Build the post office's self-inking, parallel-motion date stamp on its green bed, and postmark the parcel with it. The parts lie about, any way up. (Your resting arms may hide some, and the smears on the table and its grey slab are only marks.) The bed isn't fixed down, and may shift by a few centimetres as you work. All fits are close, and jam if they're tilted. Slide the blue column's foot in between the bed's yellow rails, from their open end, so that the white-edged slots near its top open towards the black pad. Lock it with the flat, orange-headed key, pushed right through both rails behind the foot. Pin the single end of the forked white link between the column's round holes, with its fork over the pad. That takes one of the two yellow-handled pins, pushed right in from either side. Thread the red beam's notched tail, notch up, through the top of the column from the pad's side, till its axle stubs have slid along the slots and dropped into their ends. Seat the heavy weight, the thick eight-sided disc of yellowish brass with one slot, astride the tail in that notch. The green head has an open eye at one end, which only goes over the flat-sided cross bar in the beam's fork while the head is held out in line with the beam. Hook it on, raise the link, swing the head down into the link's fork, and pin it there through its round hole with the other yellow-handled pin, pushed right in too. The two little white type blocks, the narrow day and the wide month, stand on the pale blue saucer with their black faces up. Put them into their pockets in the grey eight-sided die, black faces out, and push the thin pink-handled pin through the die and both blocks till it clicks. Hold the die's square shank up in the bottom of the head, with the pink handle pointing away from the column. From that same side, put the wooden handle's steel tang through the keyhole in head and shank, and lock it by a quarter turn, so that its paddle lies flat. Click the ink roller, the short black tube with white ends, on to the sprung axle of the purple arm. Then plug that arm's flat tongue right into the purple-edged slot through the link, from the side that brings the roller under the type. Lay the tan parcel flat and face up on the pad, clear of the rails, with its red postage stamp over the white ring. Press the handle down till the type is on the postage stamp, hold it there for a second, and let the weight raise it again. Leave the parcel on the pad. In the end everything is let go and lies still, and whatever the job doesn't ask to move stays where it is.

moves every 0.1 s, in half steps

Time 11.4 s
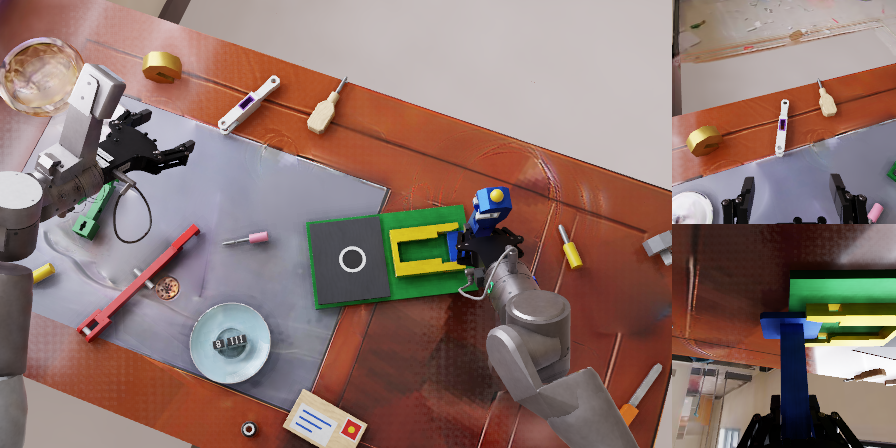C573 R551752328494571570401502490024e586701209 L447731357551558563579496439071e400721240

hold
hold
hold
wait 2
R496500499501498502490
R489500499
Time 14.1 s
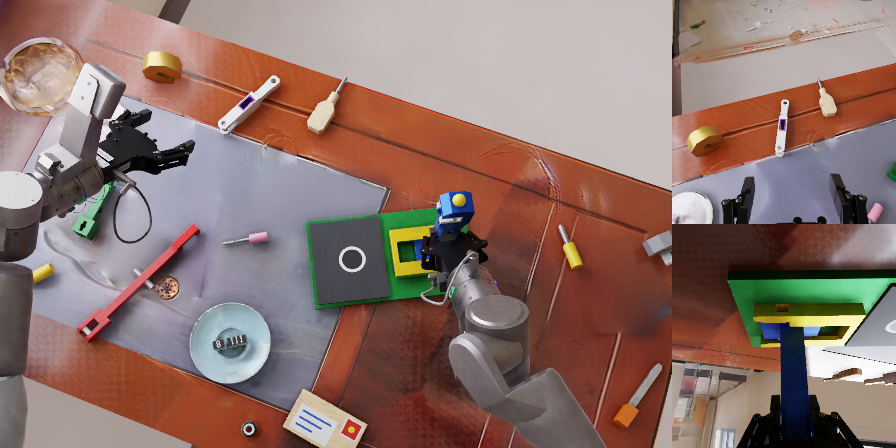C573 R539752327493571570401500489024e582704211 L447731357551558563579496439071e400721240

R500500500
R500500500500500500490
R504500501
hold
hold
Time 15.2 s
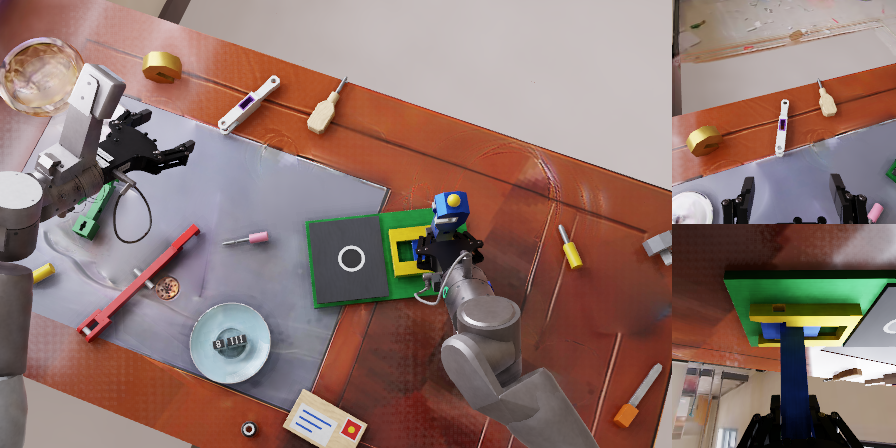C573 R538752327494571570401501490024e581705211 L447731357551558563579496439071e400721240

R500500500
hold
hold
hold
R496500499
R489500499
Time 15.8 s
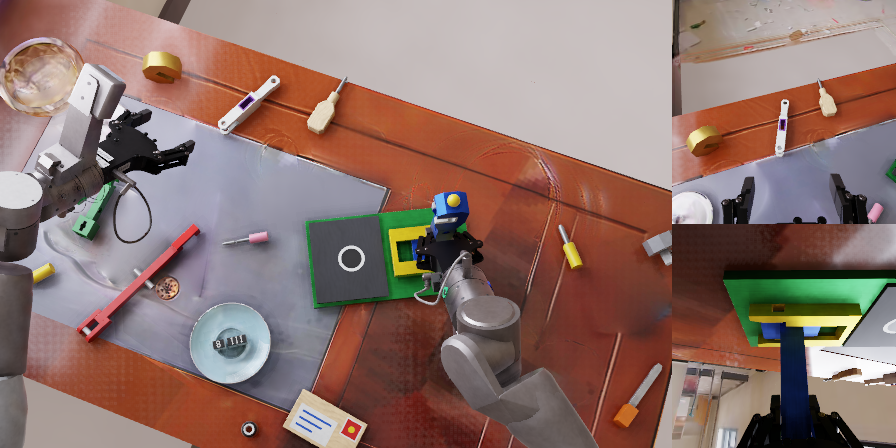C573 R538752327494571570400502490024e580705212 L447731357551558563579496439071e400721240

R485500500
R481502499
R478502495
R500500500500500500490
R500500500
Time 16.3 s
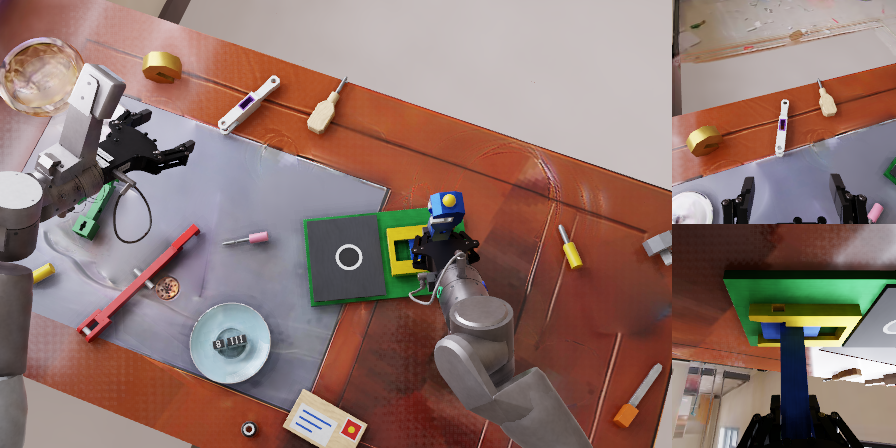C573 R537752327495571570400502491024e579706212 L447731357551558563579496439071e400721240

hold
hold
hold
R494500500
R487500499
R485500498
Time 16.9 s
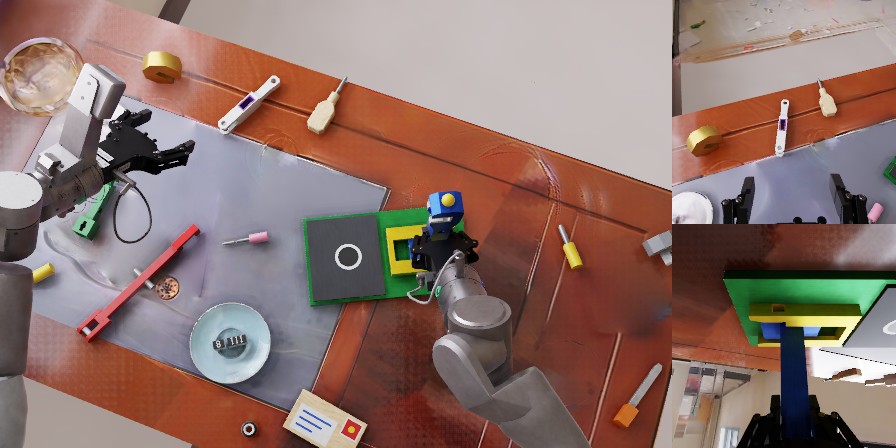C573 R536752327496571570400503491024e579706212 L447731357551558563579496439071e400721240

R481502497
R500500500500500500490
R500500500
hold
hold
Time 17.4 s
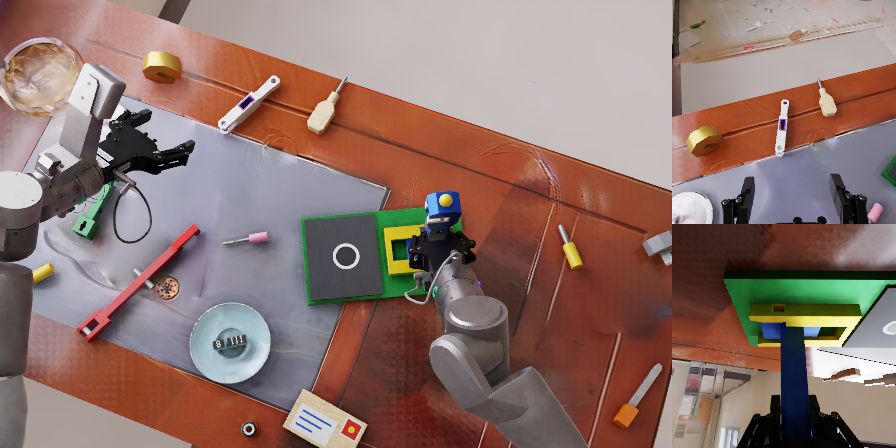C573 R536752327496571570400502491024e579707212 L447731357551558563579496439071e400721240

hold
R494500500
R487500499
R487500499
R483502498499498502490
R481502497
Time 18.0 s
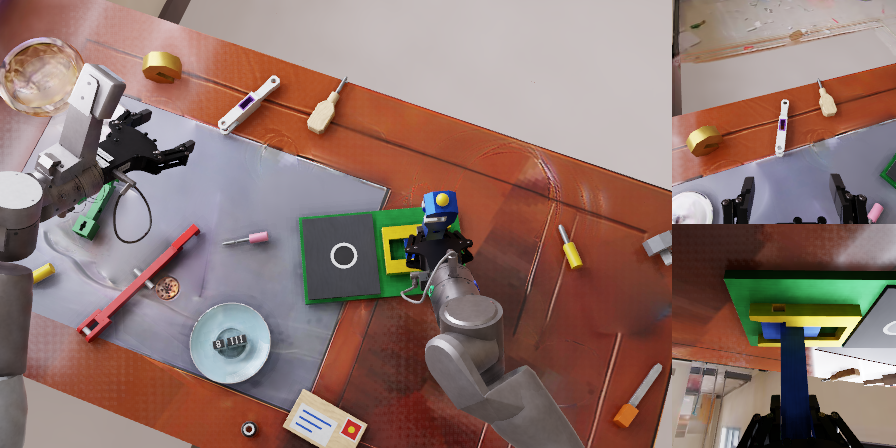C573 R535752327496571570400503492024e578707213 L447731357551558563579496439071e400721240

R481502497
R479502497
R476502496499498504490
R480502495e504494507
R482502496e506494507
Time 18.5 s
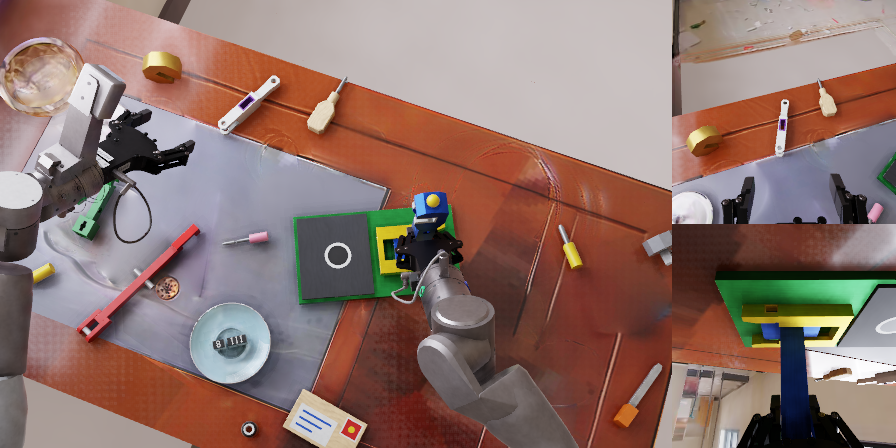C573 R531752327494572570400501491024e577708214 L447731357551558563579496439071e400721240

R489502499
R493502498
R491502498
R493502498
R495502497
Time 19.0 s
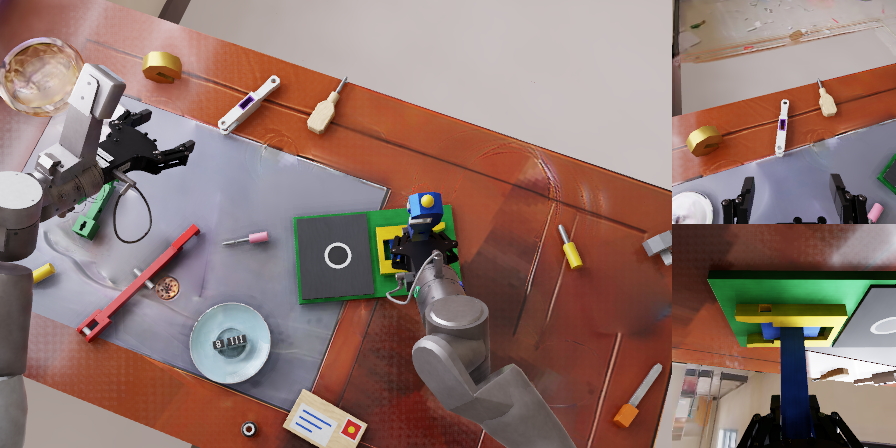C573 R530752327494572570400501491024e577707214 L447731357551558563579496439071e400721240

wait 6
R500502500
R501502502498502501490
R498502501
R496500501
R494500502
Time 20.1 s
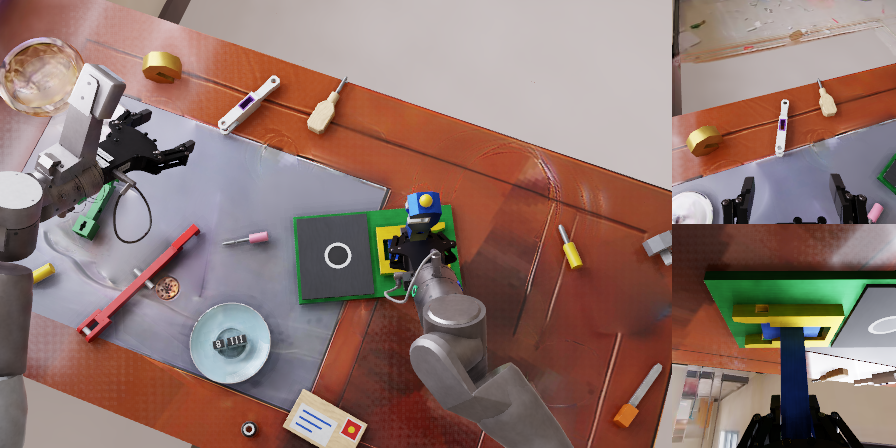C573 R529752327495572569400501492024e576708215 L447731357551558563579496439071e400721240

R494502500
R496502499
R496500499e506494507
R494502500e504494509
R494502500
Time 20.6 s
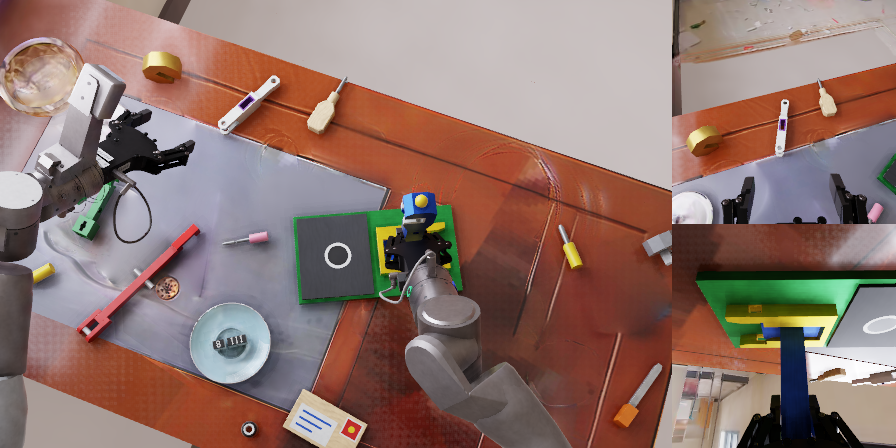C573 R527752327495572569400500492024e576707216 L447731357551558563579496439071e400721240

R494500500
R500500500
hold
hold
hold
hold
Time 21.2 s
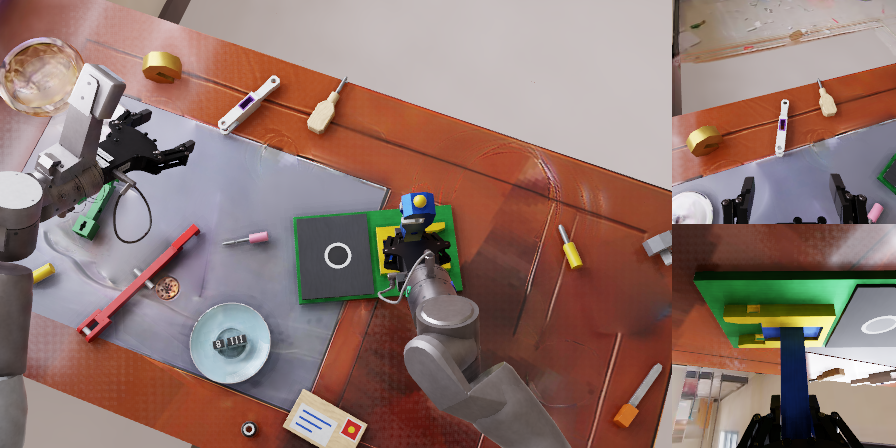C573 R527752327494572569400500492024e576707216 L447731357551558563579496439071e400721240

R500500500500500500514
R500500500500500500508
R502500499500500500505
hold
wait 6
R501488487
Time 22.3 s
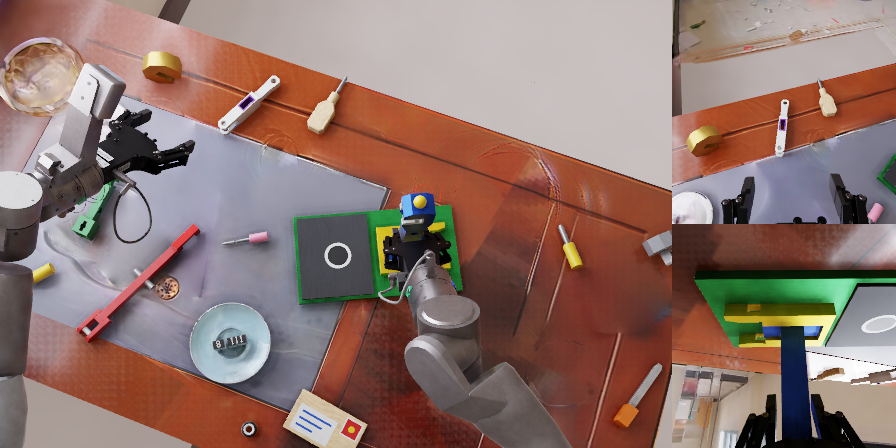C573 R527751326494572569400500492032e577707215 L447731357551558563579496439071e400721240

R501474473
R504466462502504506500
R509466456502508514500
R522484457503518536500
R531498461507528556500
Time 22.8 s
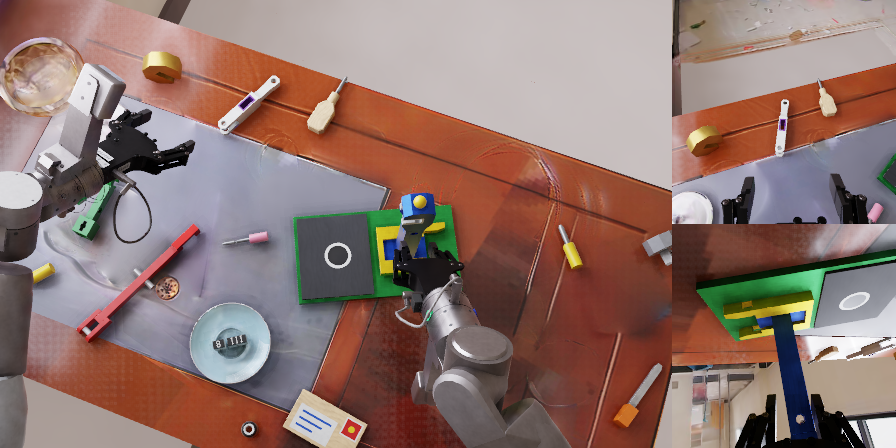C573 R530743318487567573402480501032e580706203 L447731357551558563579496439071e400721240

R544512455506536569500
R545514451508540577500e521474383
R552518447508542577500e513468387
R552522445505540575500
R554524444505542575500
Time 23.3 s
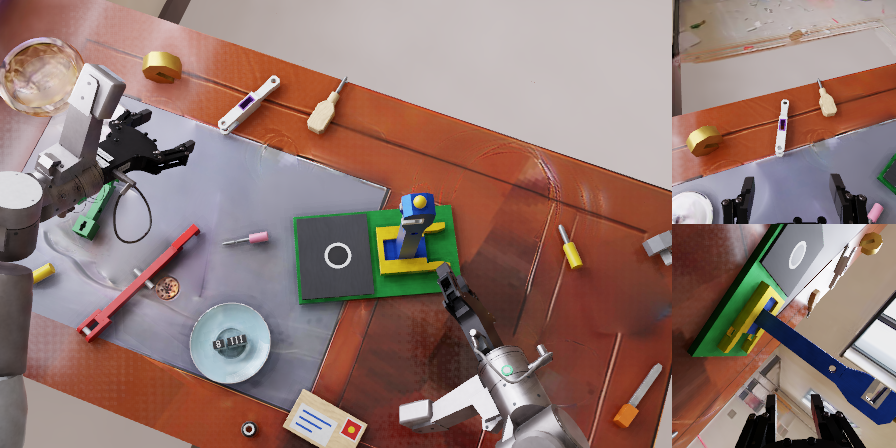C573 R541742308474543586446419524032e583701176 L447731357551558563579496439071e400721240

R554526444505544573500
R554530440505546573500
R555530442507550573500
R559534441506552571500
R558532439506552569500
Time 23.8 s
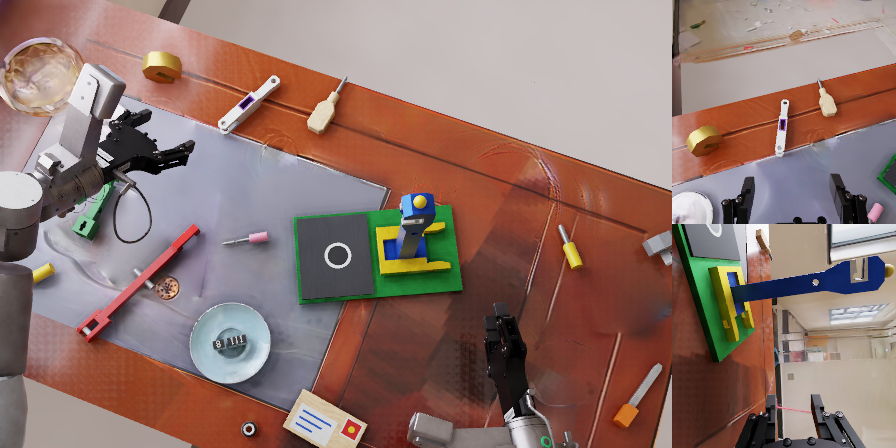C573 R556746296493522597520405523032e570701158 L447731357551558563579496439071e400721240

R564534436505552567500
R566536435507554566500
R571540432505556567500
R572542429505556565500
R569536432506556562500
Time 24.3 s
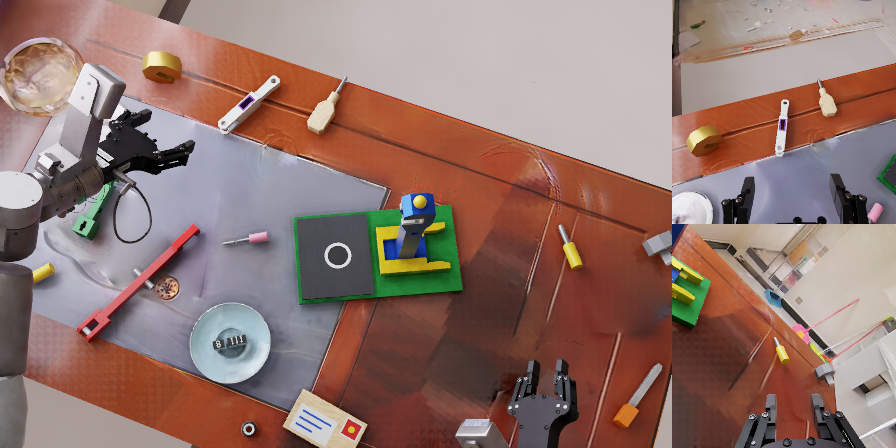C573 R575754279530522593576436491032e551703147 L447731357551558563579496439071e400721240

R564534436506556562500e430500479
R564530436508556562500e434498484
R567532435506554562500
R564530437507550556500
R561524442507546550500
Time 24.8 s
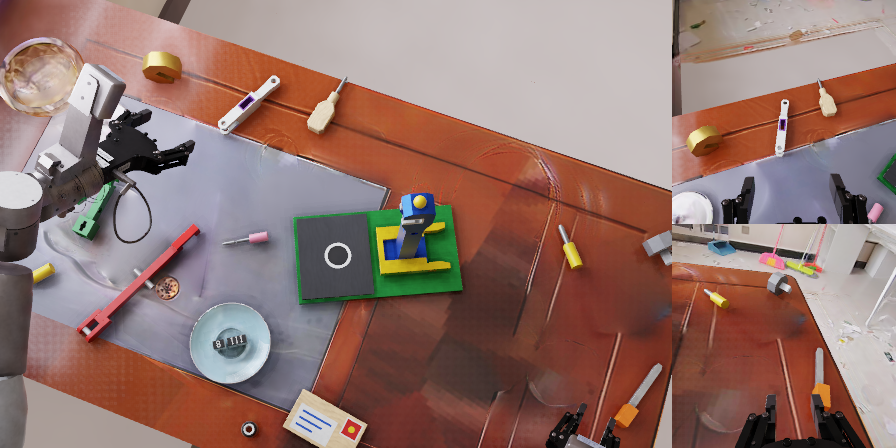C573 R592763263554542573584485447032e535703144 L447731357551558563579496439071e400721240

R546520455504536540500
R537510467503526528500
R519504485502514514500
R508498498
hold
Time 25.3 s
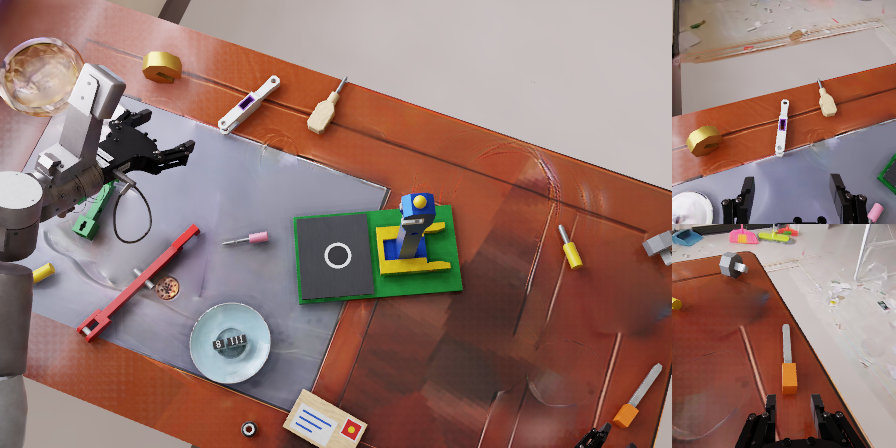C573 R598765258557550565576500434032e530704146 L447731357551558563579496439071e400721240

hold
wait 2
R507506511502498499500
R516512523
R521514525499498498500
R519512526
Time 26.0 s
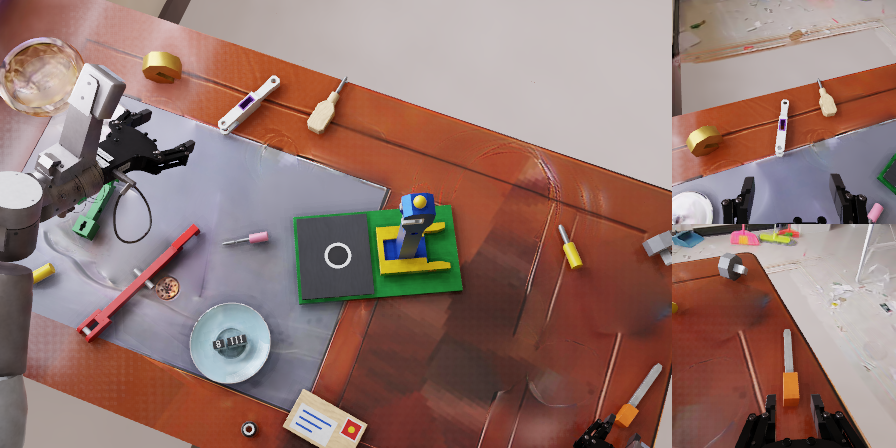C573 R601768261557550566576499435032e532707149 L447731357551558563579496439071e400721240

R516512523
R514512521
R513512517
R511512518
R507508513
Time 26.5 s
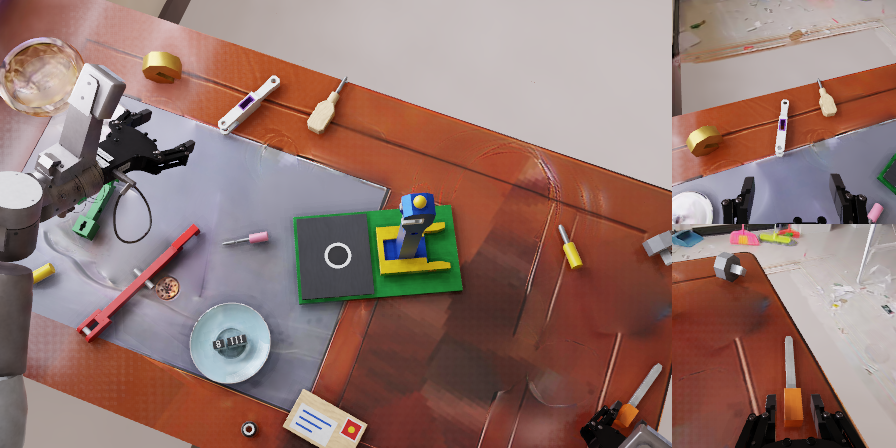C573 R605770266557550566576499435032e535711153 L447731357551558563579496439071e400721240

R504504509
R501504504500498500474
R501502502500498500474
R500502500500498500485
R500500500500498500491
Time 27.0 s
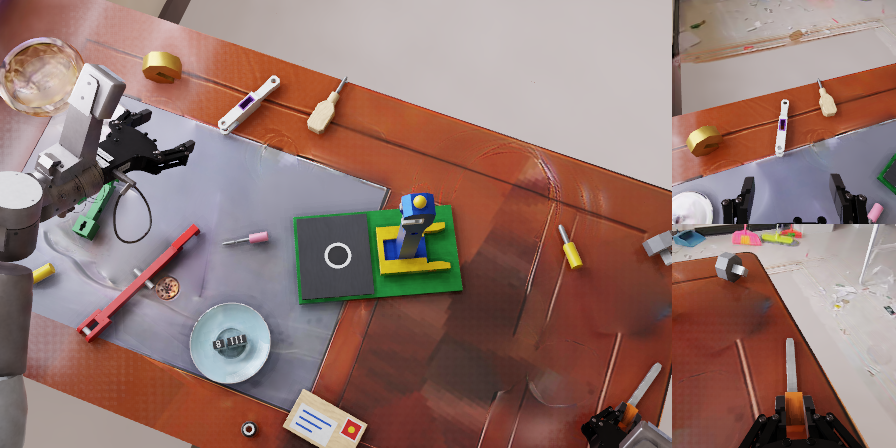C573 R605771267556549567577499436016e536711154 L447731357551558563579496439071e400721240

R500500500500500500491
R499500498500500500491
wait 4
R500484500
R500466500
R483456507500494500490
R464458514500488500490
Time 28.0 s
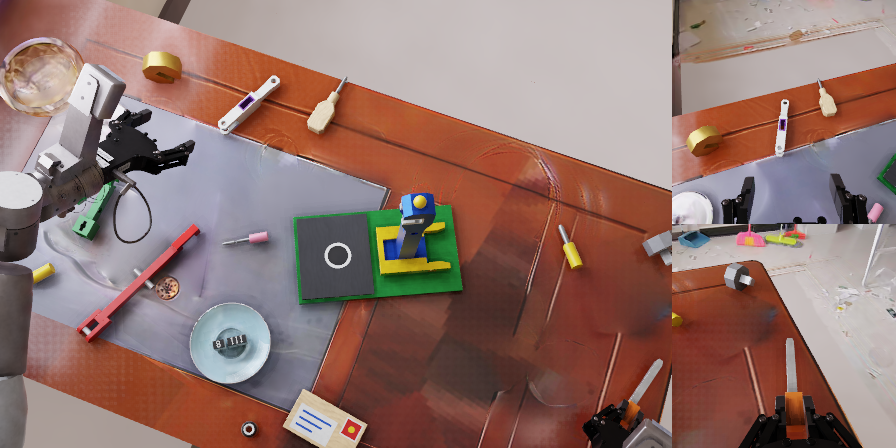C573 R602764267554550568579500438016e536709152 L447731357551558563579496439071e400721240

R431480529500476500490
R403500540500468500490
R387508542500464500490
R382508546500460500490
R382508546500460500490
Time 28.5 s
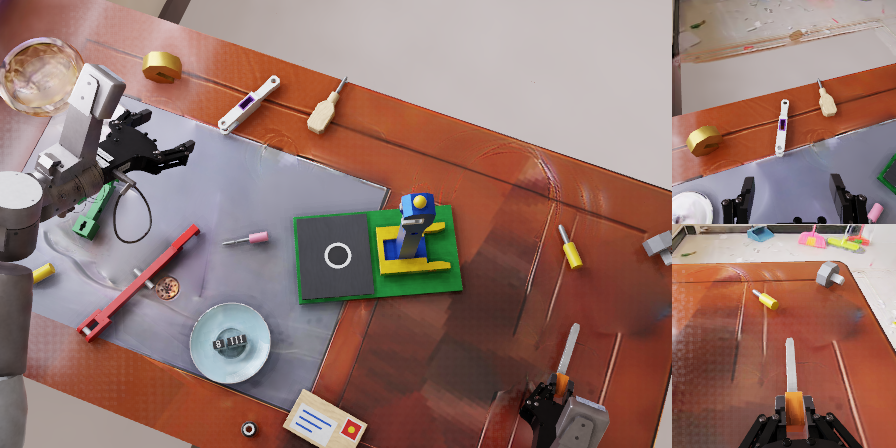C573 R577764278531550581593500464016e540707149 L447731357551558563579496439071e400721240

R382508548500462500490
R385508549500462500490
R384508547500460500490
R400506543500466500490
R411504538500470500490
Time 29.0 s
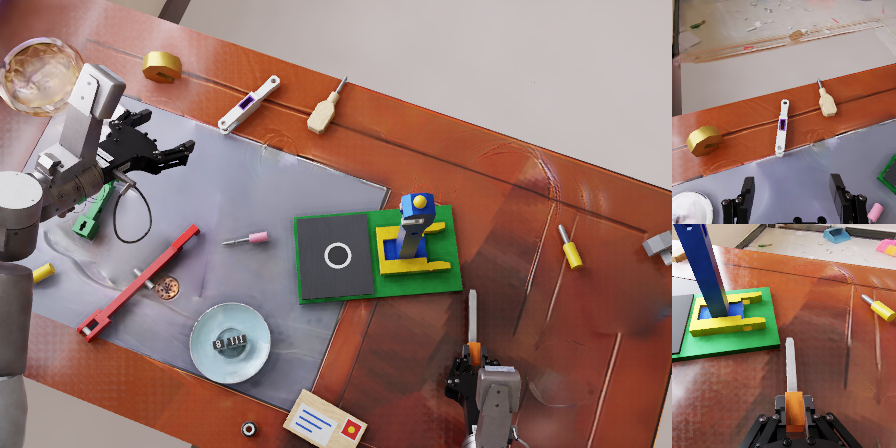C573 R548766289503550587600501497016e546710154 L447731357551558563579496439071e400721240

R432502531499476498490
R448502524499482498490
R474502513500492500490e497508513
R493500506
hold
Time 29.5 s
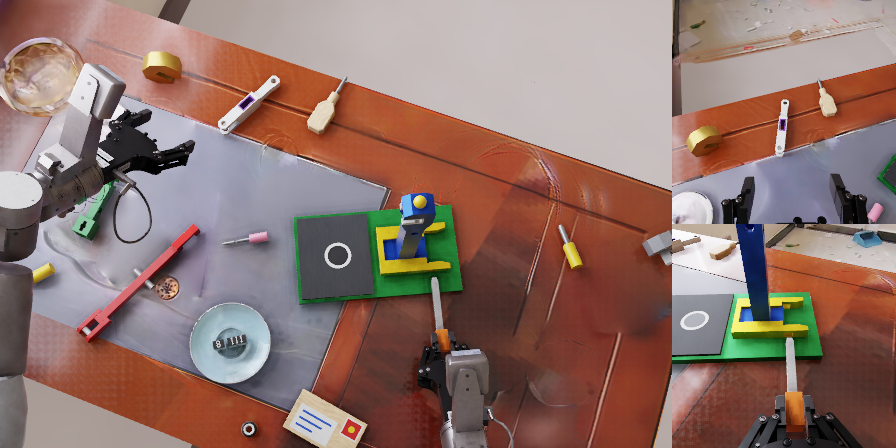C573 R539766293494550586600501507016e547712158 L447731357551558563579496439071e400721240

hold
hold
R503506503501498498490
R501512504
R501512504500496500490
R498506509
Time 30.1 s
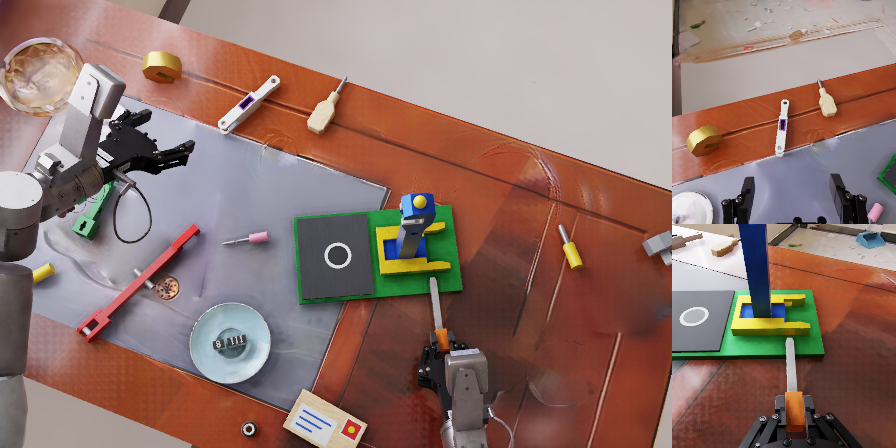C573 R539768293493550586600500509016e548713159 L447731357551558563579496439071e400721240

R501500512
R499500511
R496500509
R498500507
R498500507
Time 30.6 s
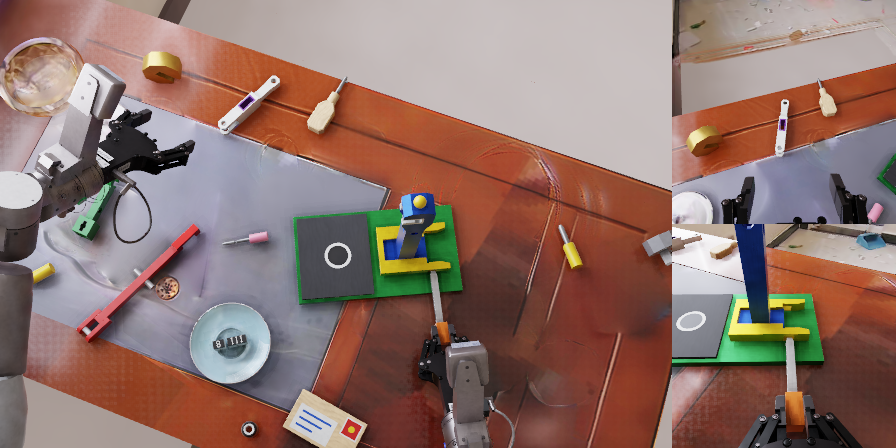C573 R539768296493550586600500509016e548714161 L447731357551558563579496439071e400721240

R498502507
R496502509
R497500511
R498500515
R497500513
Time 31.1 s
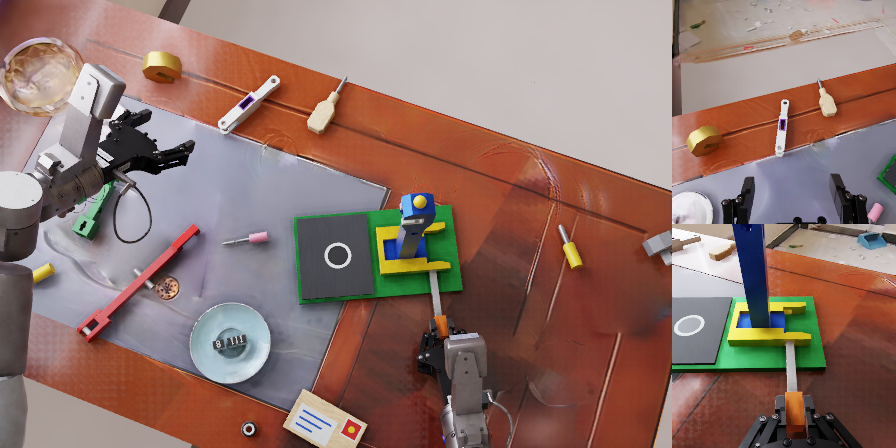C573 R539768298492550586600500509016e548715163 L447731357551558563579496439071e400721240

R497500513
R498500515
R499500513
R497500513
R498500515
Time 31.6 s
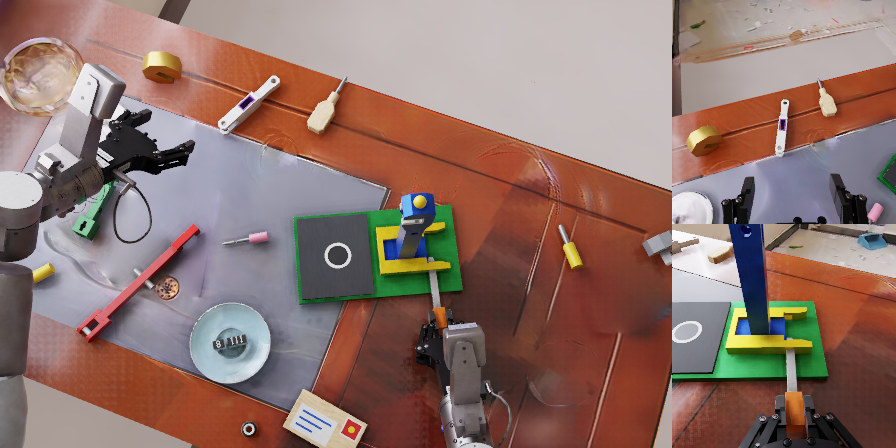C573 R539768301492550586600500509016e548717166 L447731357551558563579496439071e400721240

R497498513
R497500513
R498500515
R499500513
R497500513
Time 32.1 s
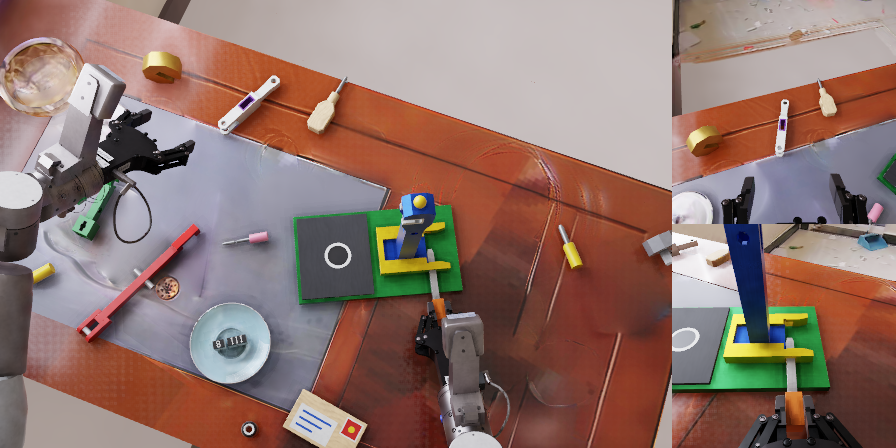C573 R538768305492550586600500509016e547718168 L447731357551558563579496439071e400721240

R498500515
R497498513
R497500513
R498500515
R497500513
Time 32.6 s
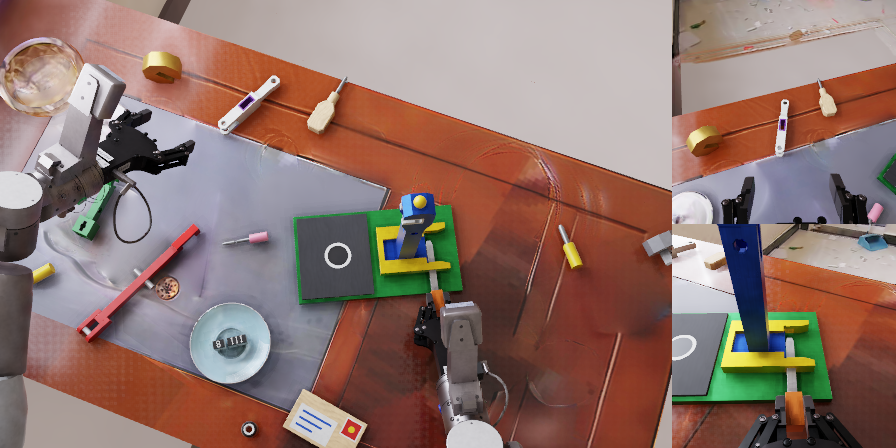C573 R538768308492550586600500509016e547719171 L447731357551558563579496439071e400721240

R497500513
R498500515
R497498513
R497498513
R498500515
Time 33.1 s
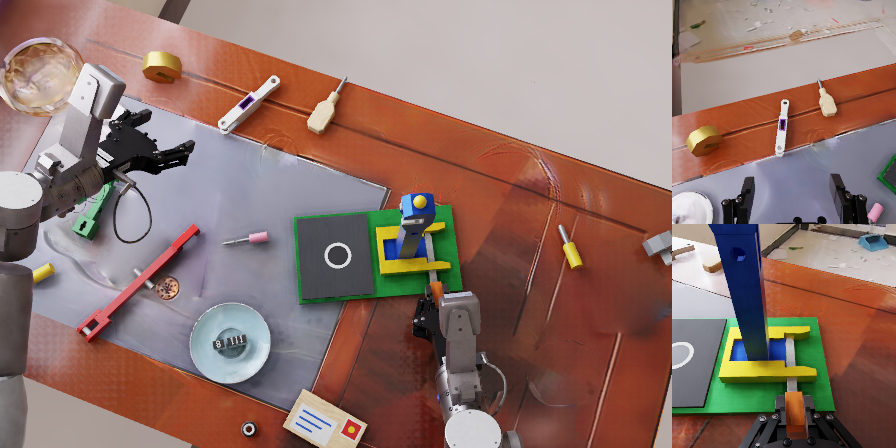C573 R538768311492550586600500509016e547720174 L447731357551558563579496439071e400721240

R497500513
R497500513
R498500515
R497498513
R497498511
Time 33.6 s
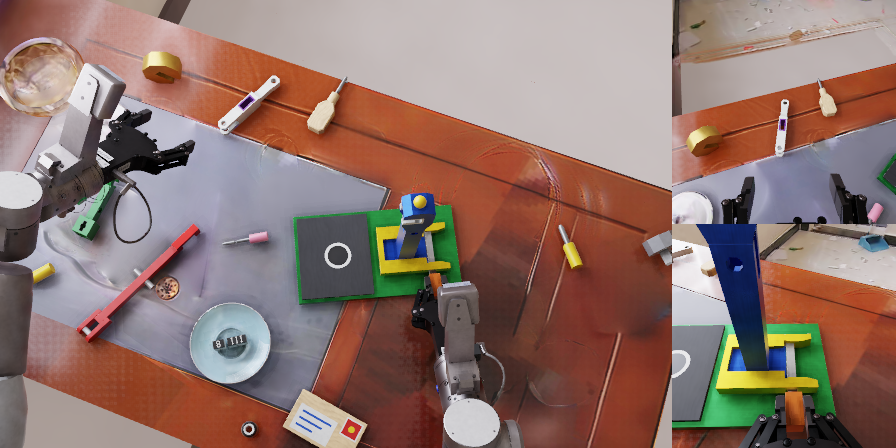C573 R538768314492550586600500509016e546721177 L447731357551558563579496439071e400721240

R497500513
R497500513
R499498511
R499500504
R499500502
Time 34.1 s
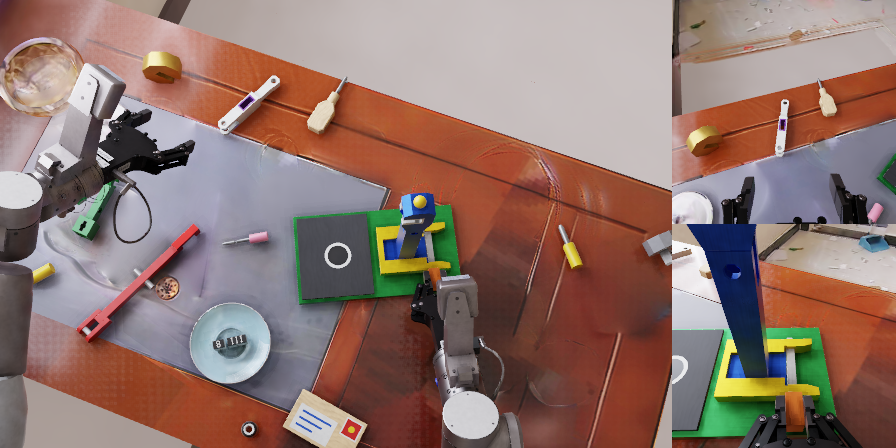C573 R538768316492550586600500509016e546722179 L447731357551558563579496439071e400721240

R500500500
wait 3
R500500500500500500514
R500500500500500500508
R500500500500500500505
hold
